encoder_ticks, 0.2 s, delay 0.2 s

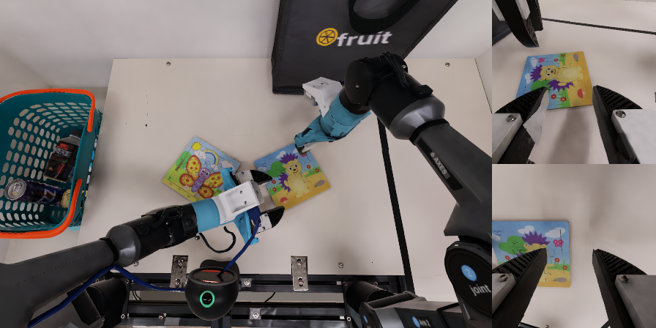R joints 12 106 -80 2 68 -13, 349 -195 61, 0 4 -100, 44 -90 -4, 60. L joints -51 101 -34 33 -35 -17, 222 -82 51, 30 -81 -50, -94 -35 0, 60. Camera 143 -26 585, 28 1 -96, 1 -100 -1
2182,3259,1134,2076,2822,1903,60,1470,3195,1663,2422,1654,1851,60

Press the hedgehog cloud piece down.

2179,3248,1119,2075,2835,1899,60,1473,3195,1652,2427,1657,1844,60
